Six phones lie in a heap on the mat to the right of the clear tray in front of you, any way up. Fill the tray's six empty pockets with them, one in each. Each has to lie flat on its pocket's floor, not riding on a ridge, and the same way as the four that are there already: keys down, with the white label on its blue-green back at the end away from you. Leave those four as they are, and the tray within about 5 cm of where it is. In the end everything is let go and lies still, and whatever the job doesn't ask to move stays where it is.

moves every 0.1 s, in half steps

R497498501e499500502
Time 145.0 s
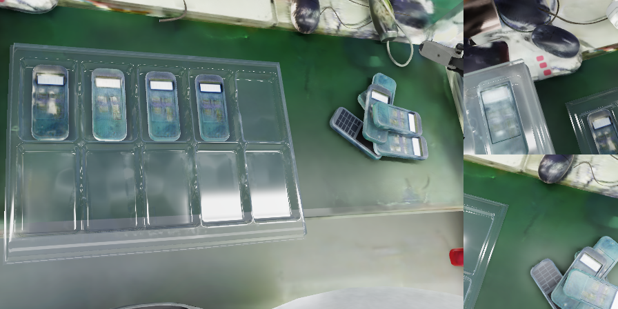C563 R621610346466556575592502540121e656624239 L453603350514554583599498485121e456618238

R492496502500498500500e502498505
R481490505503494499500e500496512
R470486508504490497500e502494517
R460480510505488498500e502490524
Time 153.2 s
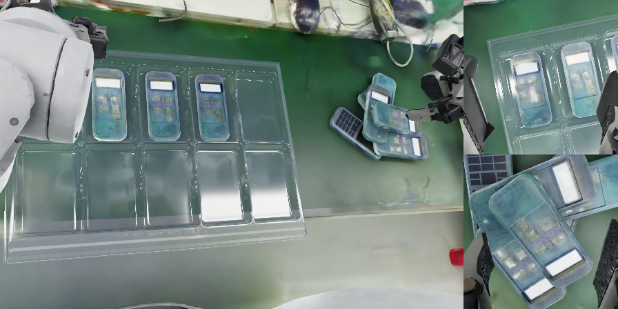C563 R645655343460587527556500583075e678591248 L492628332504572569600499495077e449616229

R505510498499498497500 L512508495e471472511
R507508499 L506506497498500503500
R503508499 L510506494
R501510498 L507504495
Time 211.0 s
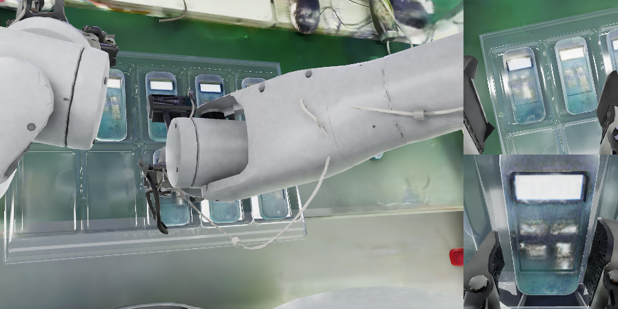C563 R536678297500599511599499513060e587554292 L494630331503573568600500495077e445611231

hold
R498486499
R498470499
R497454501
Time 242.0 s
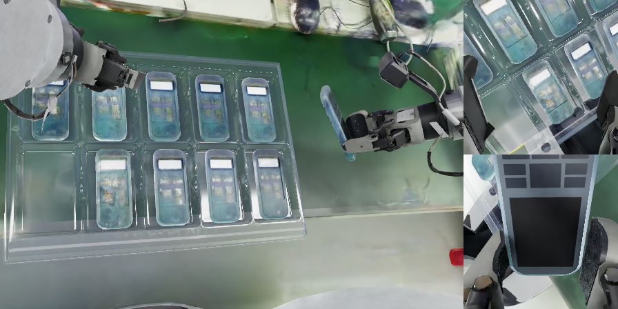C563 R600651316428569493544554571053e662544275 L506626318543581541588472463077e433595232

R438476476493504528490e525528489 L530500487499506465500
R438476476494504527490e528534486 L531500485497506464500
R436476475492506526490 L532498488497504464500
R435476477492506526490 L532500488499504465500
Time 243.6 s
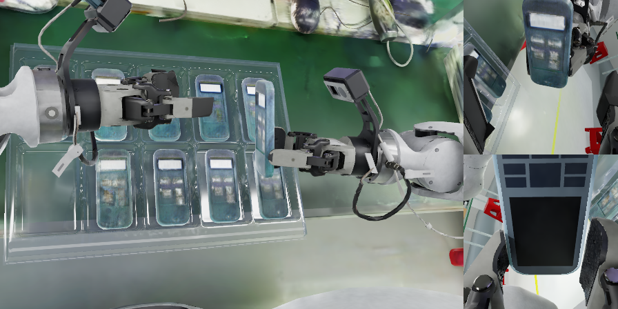C563 R556633299400509497506584554053e665567277 L533622310596510526523416451077e445615220

R476492486497500510490e501530498 L514502496498502487500
R481494489498500508490e503528495 L512502495499502490500
R481488496497502510490 L512500495500502488500
R482490495497502510490 L512500495498502487500
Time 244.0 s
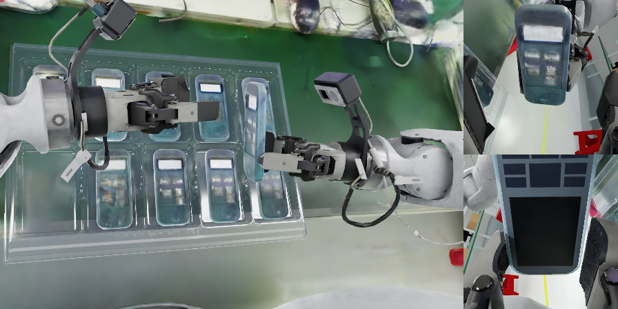C563 R551631297400503497501585553053e665572278 L536622309597503525515414450077e448617220

R482492495498502508490 L509500496499502490500
R485494494499500506490 L509500496499502493500
R485492494499500506490e503520495 L509500496499502493500
R487492495499500506490e504522493 L509500496498502492500
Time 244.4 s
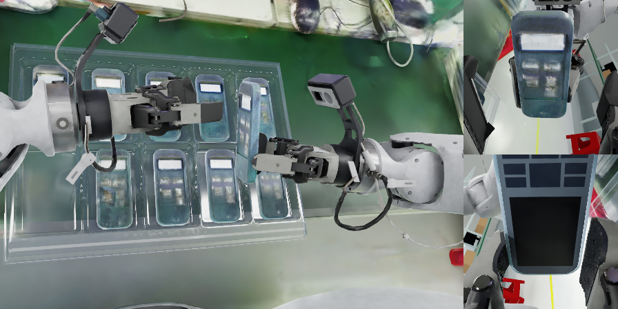C563 R548630296400498497497586552053e664574278 L537621309597497524510414450077e450619220

R490494497497502505490 L508502498498502492500
R494496499 L506502497498502495500
R496496500 L504502497
R496498503
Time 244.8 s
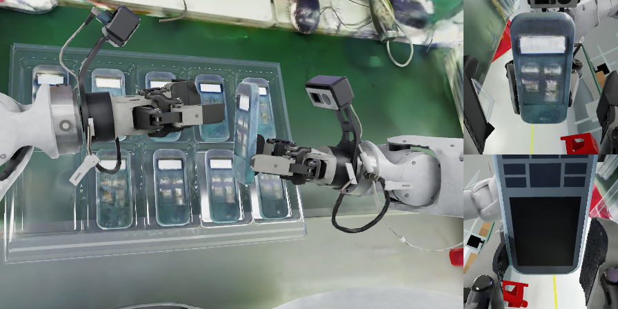C563 R547630296400497497496586551053e664576278 L538621308597495523507413451077e451620220

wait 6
L520500502
L534500501
L538500501501500498500
L521498500
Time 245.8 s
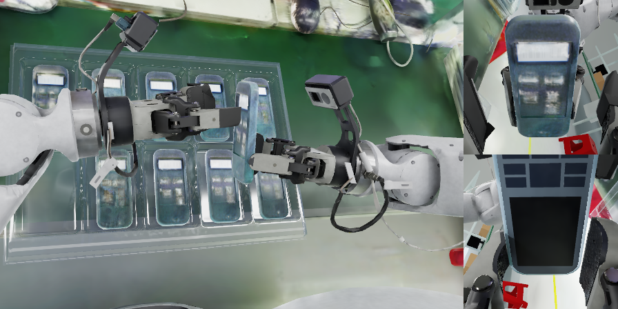C563 R547629296400497498496586551053e664576278 L544622308597494523506413451077e454621221

L517498503
L516498504
L519498504
L517498503
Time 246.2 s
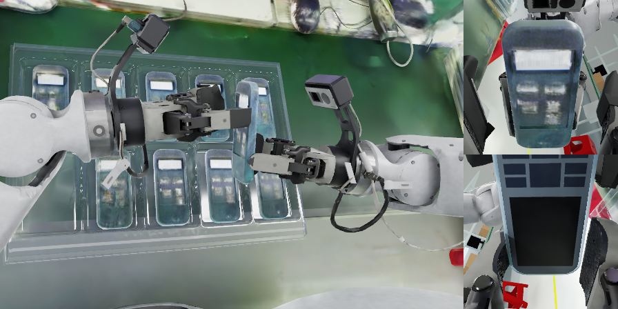C563 R547629296400497498496586551053e664576278 L547622308597493523506413451077e455622222

L514498503
L514498503
L514498503
L512498502
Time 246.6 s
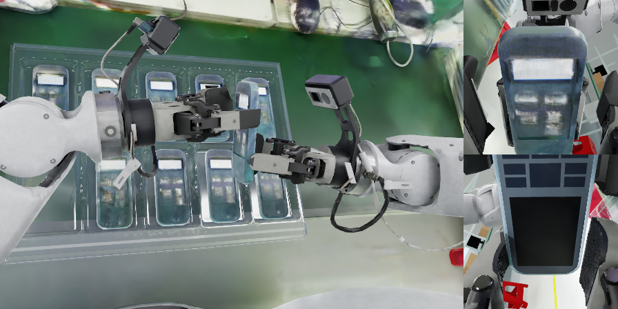C563 R547629296400497498496586551053e664576278 L550622309597493523506413451077e457623222

L505498503500498500460
L501498503500498500460
L500498500502500501460
L500498500502500501460
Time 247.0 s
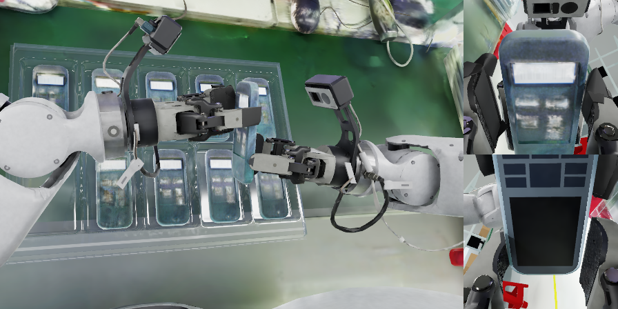C563 R547629296400496497496586551053e664576278 L550622309597493524506413452055e457623222

L500498500502500501460
L500498500502500501460
hold
hold
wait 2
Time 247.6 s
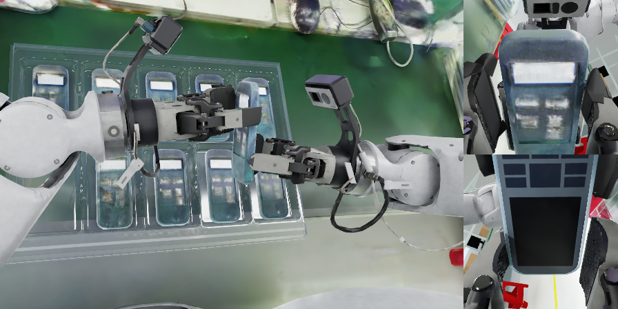C563 R547629296400496497496586551053e664576278 L550622309597494524506413451055e457623222

R500500500502500501523
R500500500502500501523
R500500500500500500520
hold
